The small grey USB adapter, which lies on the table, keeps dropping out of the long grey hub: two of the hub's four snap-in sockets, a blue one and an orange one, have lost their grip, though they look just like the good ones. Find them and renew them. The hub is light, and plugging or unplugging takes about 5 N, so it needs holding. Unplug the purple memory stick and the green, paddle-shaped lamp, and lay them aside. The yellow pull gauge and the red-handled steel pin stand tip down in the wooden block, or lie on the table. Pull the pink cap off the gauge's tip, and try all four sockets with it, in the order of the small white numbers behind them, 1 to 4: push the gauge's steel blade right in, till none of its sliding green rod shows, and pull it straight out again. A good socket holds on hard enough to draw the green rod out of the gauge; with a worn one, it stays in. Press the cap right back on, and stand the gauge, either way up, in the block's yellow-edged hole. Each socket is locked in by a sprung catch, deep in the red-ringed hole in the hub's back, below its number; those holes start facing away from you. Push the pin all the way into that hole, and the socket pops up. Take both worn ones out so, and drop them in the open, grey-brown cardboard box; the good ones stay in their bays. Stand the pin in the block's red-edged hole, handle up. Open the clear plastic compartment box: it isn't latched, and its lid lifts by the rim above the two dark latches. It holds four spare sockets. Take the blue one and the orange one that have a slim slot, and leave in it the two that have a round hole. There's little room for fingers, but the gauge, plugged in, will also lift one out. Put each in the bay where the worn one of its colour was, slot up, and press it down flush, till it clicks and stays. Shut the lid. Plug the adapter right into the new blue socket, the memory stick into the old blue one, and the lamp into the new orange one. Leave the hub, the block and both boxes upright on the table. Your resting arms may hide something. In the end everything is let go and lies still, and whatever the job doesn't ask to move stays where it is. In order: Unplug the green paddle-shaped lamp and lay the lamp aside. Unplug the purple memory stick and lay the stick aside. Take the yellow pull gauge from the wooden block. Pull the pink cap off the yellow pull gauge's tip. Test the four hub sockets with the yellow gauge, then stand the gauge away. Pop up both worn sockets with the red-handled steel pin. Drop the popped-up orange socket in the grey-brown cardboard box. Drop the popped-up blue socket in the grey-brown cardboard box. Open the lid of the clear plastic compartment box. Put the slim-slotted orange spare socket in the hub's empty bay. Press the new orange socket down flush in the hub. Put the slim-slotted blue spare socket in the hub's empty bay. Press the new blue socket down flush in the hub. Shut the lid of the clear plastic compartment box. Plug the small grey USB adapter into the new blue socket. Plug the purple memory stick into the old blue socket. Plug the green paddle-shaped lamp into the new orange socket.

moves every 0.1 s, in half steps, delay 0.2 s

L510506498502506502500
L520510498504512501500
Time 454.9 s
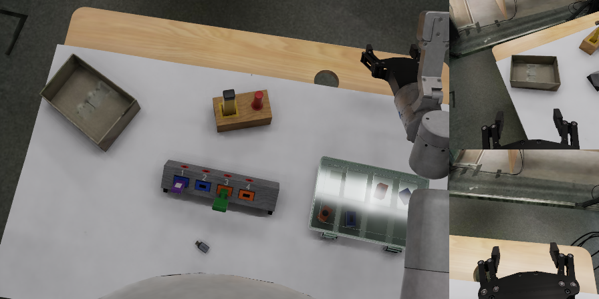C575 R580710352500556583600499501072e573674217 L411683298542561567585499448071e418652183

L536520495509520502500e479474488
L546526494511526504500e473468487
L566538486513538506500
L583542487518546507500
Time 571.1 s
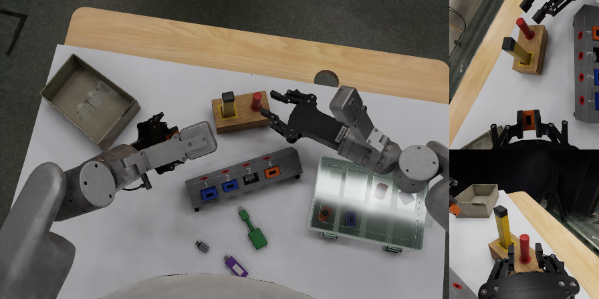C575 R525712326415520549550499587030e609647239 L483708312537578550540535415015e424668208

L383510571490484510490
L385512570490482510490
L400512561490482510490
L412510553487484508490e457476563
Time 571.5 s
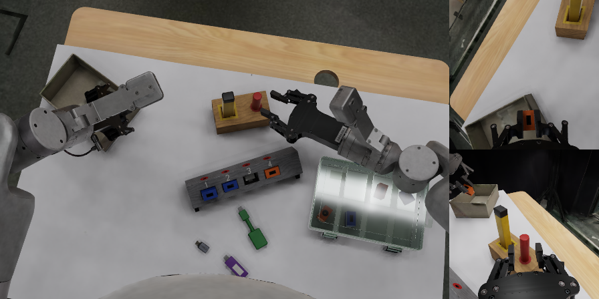C575 R525712326415520549550499587030e609647239 L460710325527584547546532417015e418667220

L428508542489486508490e455472555
L437506534491488508490
L461506521492492503490
L472502515494494503490
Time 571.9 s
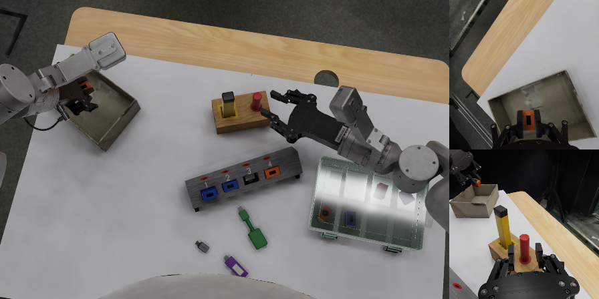C575 R525712326415520549550499587030e609647239 L443713335517589542554528420015e412664231

L487500506e482486513
L494500503e485488505
L496500499
hold
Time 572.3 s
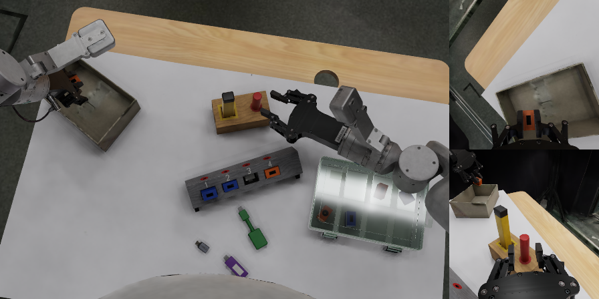C575 R525712326415520549550499587030e609647239 L439713337514591540556526421015e409662235

hold
L498508500
L498518500
L500532500
L502540500500502498490
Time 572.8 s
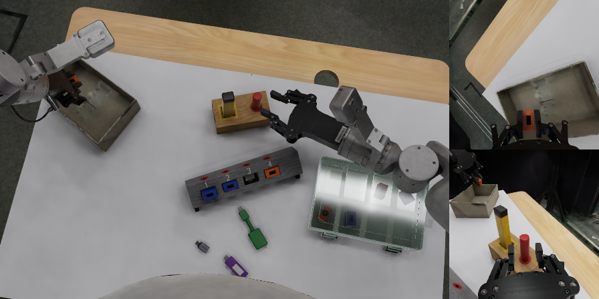C575 R525712326415520549550499587030e609647239 L438714337514591540556526421015e409661235

L504534497e498498498
L501524496e494496501
L495512497498502502514
L500506498498502500513
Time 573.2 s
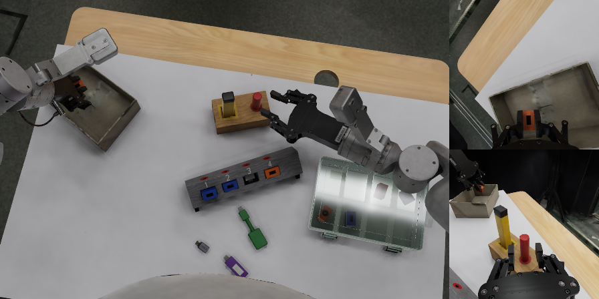C575 R525712326415520549550499587030e609647239 L439720338515590540556526421015e410662234

L500500500500500500511
hold
hold
hold
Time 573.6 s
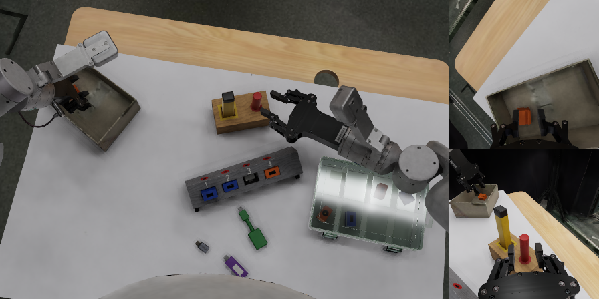C575 R525712326415520549550499587030e609647239 L438722337515591539555526420026e409662235

hold
L500488500
L500476500
L498466500
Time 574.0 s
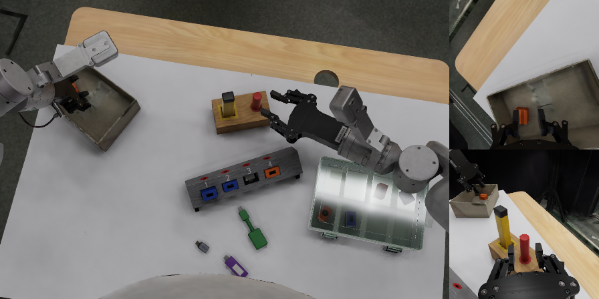C575 R525712326415520549550499587030e609647239 L439721337515591540555526421027e409662235

L498460502
L504470499
L509482494502502500500
L519494480504506499500e486492480
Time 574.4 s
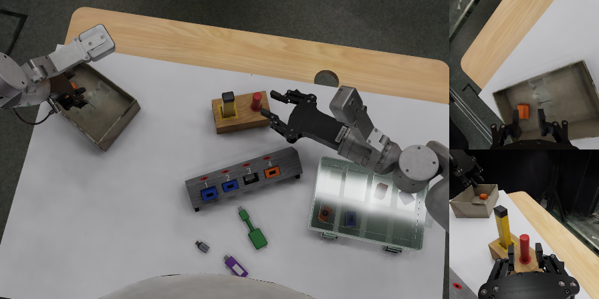C575 R525712326415520549550499587030e609647239 L439715337515591539555526421027e407660235

L525500473506506497500e488494470
L539504456508510497500
L553504445509512494500
L572506428511514492500
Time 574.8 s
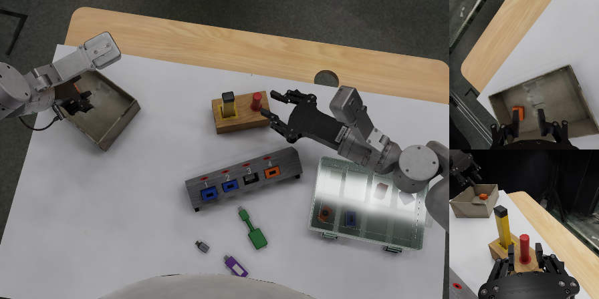C575 R525712326415520549550499587030e609647239 L443713333517589543553528420027e406659230

L582504418513516492500
L589506408513518492500
L590506406515518491500
L594508403515520491500
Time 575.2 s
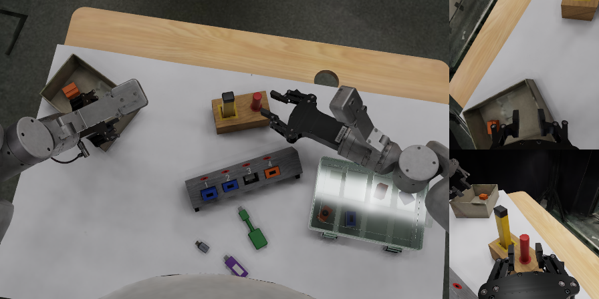C575 R525712326415520549550499587030e609647239 L457713320526583549546534418027e408660215

L596508403513520492500
L595510407512518490500
L593512409512518490500
L579516420511516492500
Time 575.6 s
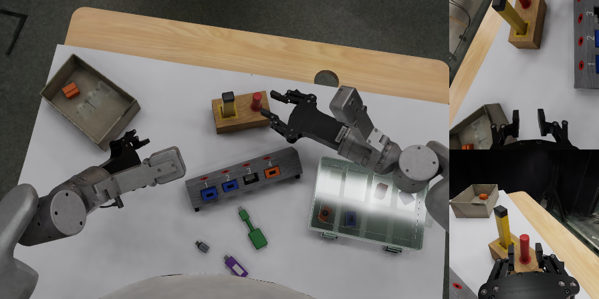C575 R525712326415520549550499587030e609647239 L476714303538575554537542417027e411657199

L573514432511514494500
L557514447509512496500
L548514454505510495500
L531510470504508497500e513496483
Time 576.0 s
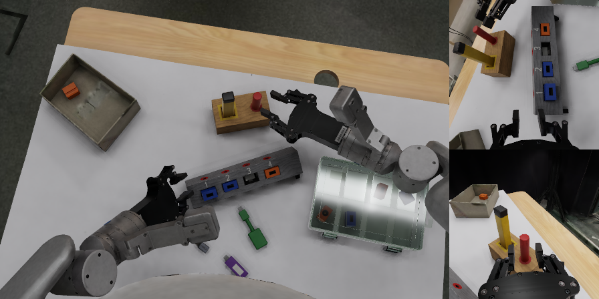C575 R525712326415520549550499587030e609647239 L491716289547567557531548418027e413653190

L524508477502506498500e512498488
L512506488
L505504495
hold
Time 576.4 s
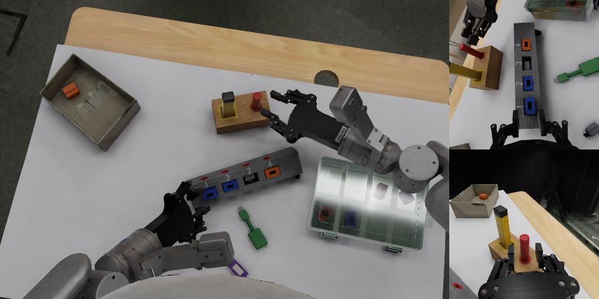C575 R525712326415520549550499587030e609647239 L497717284551565557528550418027e415653187

hold
L507508505
L514514512
L515516514
L512514512
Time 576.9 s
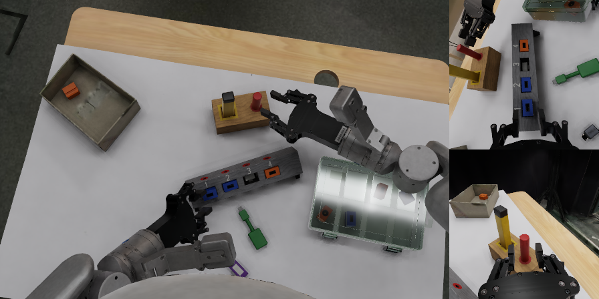C575 R525712326415520549550499587030e609647239 L499718284551565556528550418027e416654187

L512512510
L510510510
L507508507500500502496
L505506505
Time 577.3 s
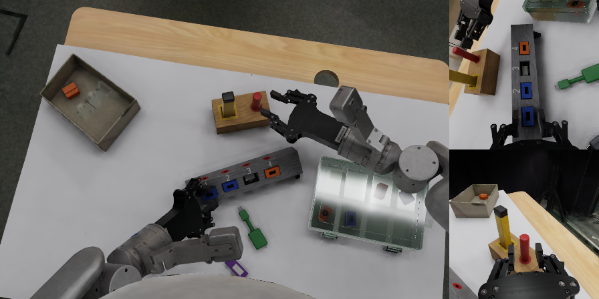C575 R525712326415520549550499587030e609647239 L501721286551565556528550418027e418657189

L504502501
L500502500
L500502500500500500477
L500502500500500500477
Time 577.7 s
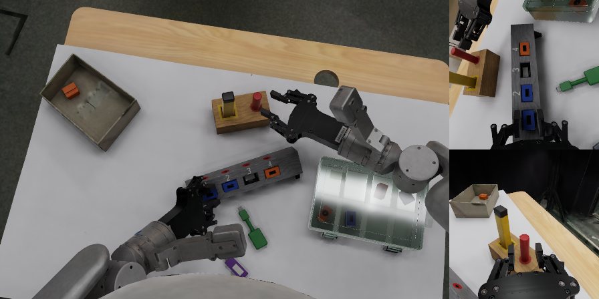C575 R525712326415520549550499587030e609647239 L502722287551565557527550418023e419658190

L500500500500500500486
L500500500500500500486
L500500500500500500486
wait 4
L501494496
L503488493
L504484489
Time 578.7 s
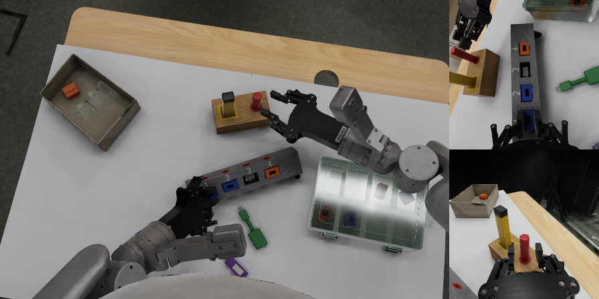C575 R525712326415520549550499587030e609647239 L502722287551565557528550418015e419658190

L504484489
L502484491
L499484496
L493480505498500498490
